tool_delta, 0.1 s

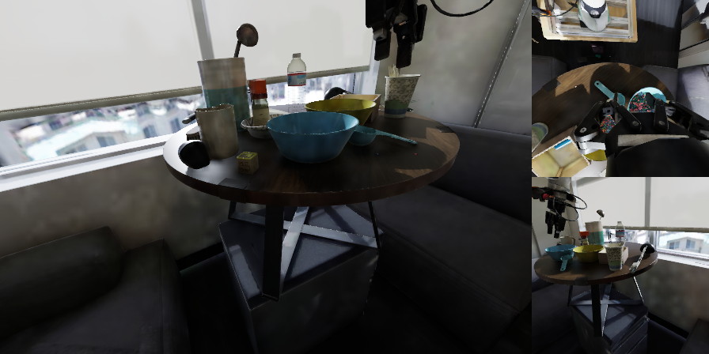R 216 8 405, -7 94 -34, -84 -24 -50, 65. Camera 171, -4 47 88, 100 7 0

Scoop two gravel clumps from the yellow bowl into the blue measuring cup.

R460488495510500463468
